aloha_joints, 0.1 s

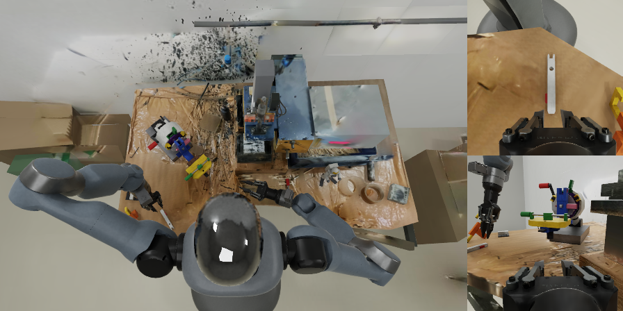R joints -74 35 -4 107 31 22 -29, 300 -40 77, 36 92 -16, 93 -37 -1, 27. L joints 100 41 -16 -119 2 -21 27, 197 347 43, -24 -13 -96, -58 81 3, 27. Camera -16 -15 1283, 36 1 -93, -1 -100 -1
[1.742, 0.711, -0.287, -2.085, 0.037, -0.358, 0.471, 0.26, -1.298, 0.604, -0.065, 1.859, 0.537, 0.379, -0.499, 0.26]

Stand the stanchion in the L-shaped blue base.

[1.770, 0.702, -0.301, -2.080, 0.046, -0.342, 0.466, 0.27, -1.298, 0.604, -0.065, 1.859, 0.537, 0.379, -0.499, 0.26]
